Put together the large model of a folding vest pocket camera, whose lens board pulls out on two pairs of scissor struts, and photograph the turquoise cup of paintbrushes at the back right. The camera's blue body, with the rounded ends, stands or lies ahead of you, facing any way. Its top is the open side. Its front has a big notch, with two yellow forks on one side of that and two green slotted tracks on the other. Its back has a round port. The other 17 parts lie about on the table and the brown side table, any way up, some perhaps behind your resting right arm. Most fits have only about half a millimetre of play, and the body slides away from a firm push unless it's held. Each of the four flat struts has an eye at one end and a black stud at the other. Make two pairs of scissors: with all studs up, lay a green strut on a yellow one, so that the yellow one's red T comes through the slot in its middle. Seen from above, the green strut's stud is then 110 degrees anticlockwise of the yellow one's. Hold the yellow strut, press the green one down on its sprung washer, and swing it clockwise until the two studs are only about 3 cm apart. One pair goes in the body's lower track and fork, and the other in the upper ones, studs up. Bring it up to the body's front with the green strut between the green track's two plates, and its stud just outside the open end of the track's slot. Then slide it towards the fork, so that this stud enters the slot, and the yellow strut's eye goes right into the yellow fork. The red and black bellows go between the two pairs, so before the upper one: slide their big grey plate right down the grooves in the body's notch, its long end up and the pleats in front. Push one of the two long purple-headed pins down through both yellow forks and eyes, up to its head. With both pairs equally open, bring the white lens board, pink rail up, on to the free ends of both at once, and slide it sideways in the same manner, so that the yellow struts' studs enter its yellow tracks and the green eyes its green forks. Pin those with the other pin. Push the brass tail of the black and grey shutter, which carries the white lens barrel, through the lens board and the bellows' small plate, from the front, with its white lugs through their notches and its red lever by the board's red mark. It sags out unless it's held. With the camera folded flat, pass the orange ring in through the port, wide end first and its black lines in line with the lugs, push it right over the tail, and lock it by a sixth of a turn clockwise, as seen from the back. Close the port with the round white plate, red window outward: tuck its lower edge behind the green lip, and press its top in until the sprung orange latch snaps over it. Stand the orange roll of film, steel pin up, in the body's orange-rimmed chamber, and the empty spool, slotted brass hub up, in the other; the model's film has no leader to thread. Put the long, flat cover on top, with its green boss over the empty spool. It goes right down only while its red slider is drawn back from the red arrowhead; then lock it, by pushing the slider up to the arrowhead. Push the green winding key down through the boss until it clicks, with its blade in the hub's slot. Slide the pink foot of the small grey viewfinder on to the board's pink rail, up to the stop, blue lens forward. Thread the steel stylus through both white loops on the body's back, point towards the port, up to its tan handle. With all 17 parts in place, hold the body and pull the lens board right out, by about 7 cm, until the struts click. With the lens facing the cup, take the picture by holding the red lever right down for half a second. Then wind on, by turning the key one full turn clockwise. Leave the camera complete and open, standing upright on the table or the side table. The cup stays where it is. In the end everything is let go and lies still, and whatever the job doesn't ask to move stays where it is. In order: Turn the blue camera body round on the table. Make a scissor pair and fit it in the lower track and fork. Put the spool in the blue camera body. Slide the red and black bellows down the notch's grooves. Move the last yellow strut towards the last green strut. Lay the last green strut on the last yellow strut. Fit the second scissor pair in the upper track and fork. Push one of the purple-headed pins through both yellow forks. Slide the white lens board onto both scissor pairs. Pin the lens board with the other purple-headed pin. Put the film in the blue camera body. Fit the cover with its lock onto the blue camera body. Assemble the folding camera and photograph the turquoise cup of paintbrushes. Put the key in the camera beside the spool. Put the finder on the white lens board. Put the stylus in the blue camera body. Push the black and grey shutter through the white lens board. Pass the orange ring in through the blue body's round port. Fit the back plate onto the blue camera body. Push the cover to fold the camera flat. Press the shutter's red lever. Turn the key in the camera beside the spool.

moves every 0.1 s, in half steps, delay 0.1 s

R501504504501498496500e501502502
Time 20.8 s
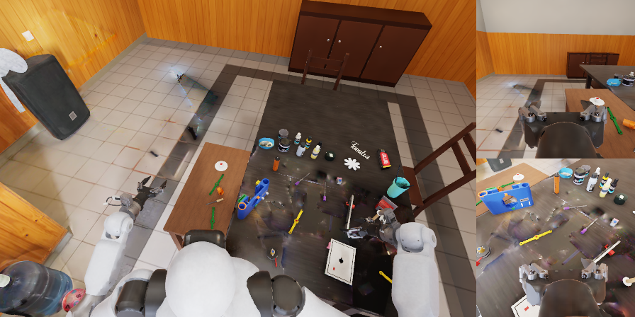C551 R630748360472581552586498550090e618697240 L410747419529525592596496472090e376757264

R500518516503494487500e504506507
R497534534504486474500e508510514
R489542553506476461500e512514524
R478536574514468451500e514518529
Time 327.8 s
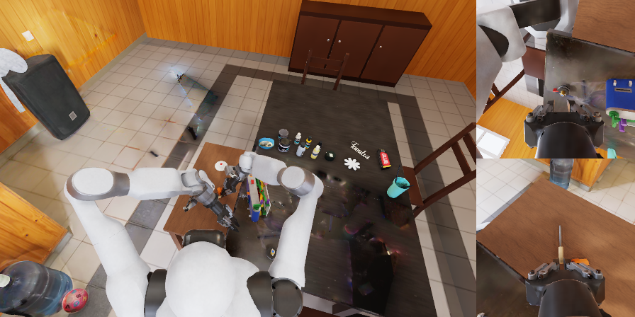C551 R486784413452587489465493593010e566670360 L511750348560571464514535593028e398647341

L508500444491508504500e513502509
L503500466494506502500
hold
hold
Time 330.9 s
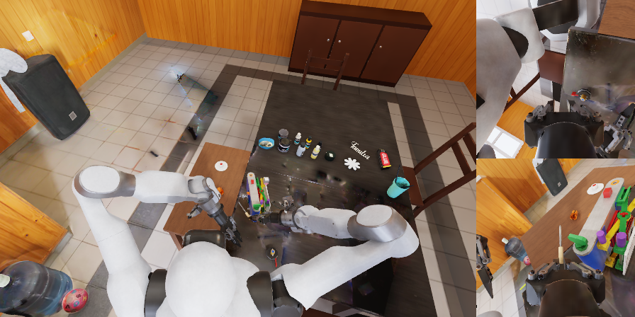C551 R525772372428560535569556545010e609651308 L513751336556569455520542589028e401647344

R520596418454560520491e557580464
R505560441470536512491e533550477
R499524473487514506491e512520491
R499504496
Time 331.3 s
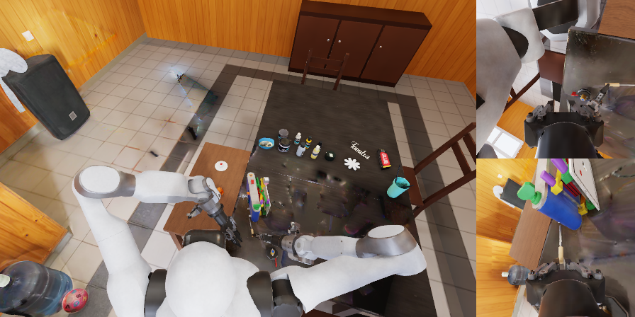C551 R528786361434562541571569510010e618663302 L513751336556569455520542589028e401647344

hold
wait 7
R502500499502504501491
R502500501504506501491
hold
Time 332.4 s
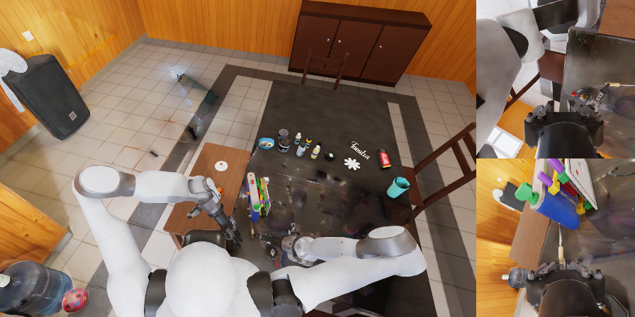C551 R529786361434561543571570509010e619664302 L513751336556569455520542589028e401647344

hold
hold
hold
hold
hold
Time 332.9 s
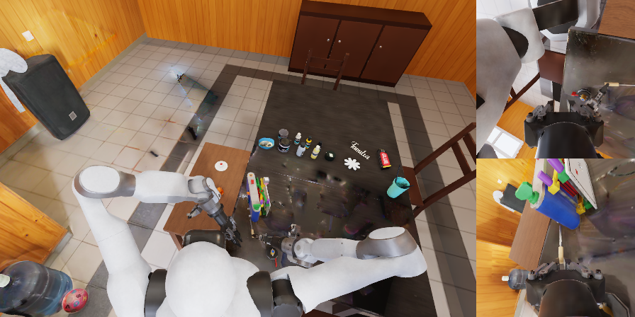C551 R529786361434561544571570509010e619664302 L513751336556569455520542589028e401647344

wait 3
R499500504500500500508
R498500507
R498500509
R502502506
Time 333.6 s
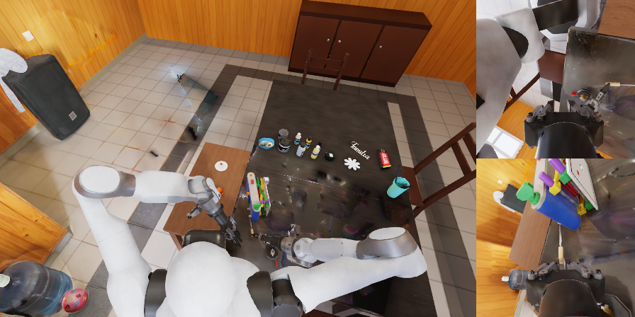C551 R528786362434561545571570509011e619664302 L513751336556569455520542589028e401647344

R503502503
hold
R501502502
hold
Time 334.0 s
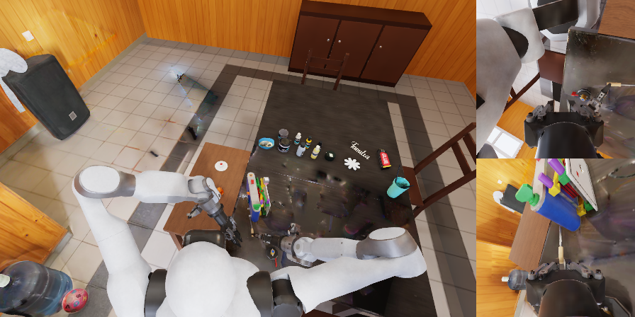C551 R528786362434561545571570509011e619665302 L513751336556569455520541589028e401647344

hold
hold
R499500504
R498500509
R499500511
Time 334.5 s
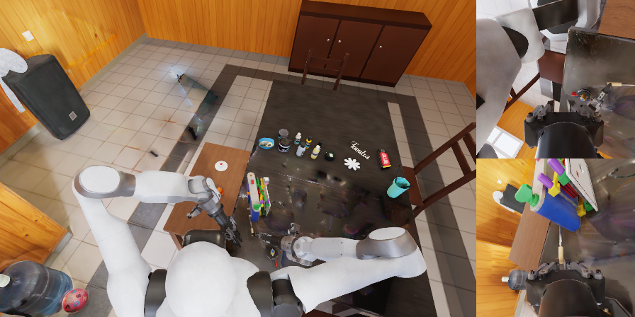C551 R528786363434561544571570509011e619665302 L513751336556569455520542589028e401647344

R501500510
R501500510
R499500511
R498500509
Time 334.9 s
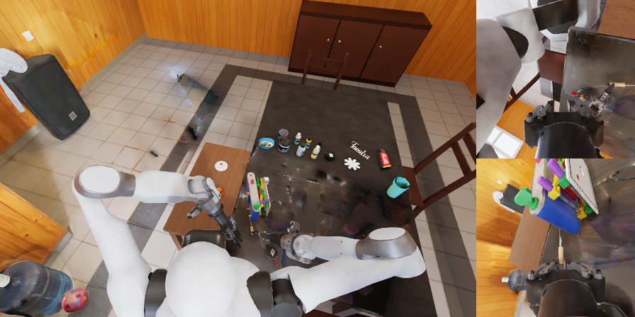C551 R528786365434561544571570509011e620666302 L513751336556569455520542589028e401647344

R498500509
R499500511
R500500508
R500500506
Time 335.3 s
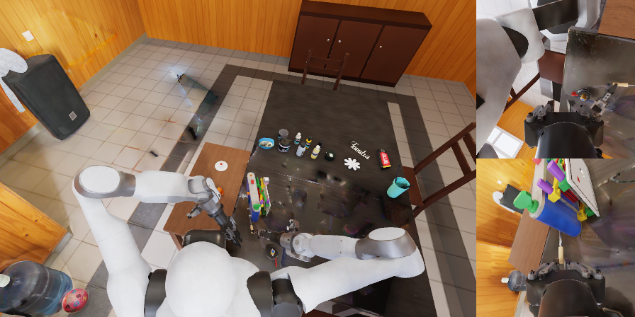C551 R528786367434561544571570509011e620667302 L513751336556569455520541589028e401647344

R498500509
R499500511
R499500511
R498500509
